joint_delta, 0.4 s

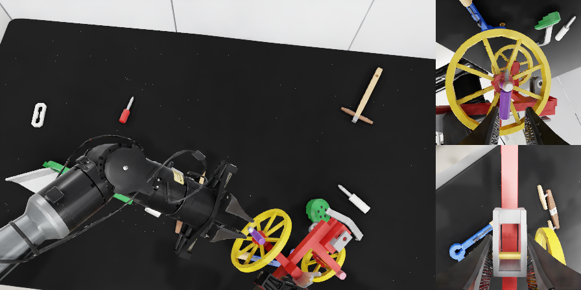R joints 64 60 -44 -5 48 -80, 119 -79 158, 24 46 -86, 48 71 51, 23. L joints -38 90 -72 -49 59 -74, 215 -31 191, -13 -74 -66, 87 -40 29, 20. Camera 103 -8 800, 36 3 -93, 9 -100 0

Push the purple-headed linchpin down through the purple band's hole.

R500500500500500500477 L501501486502521500499
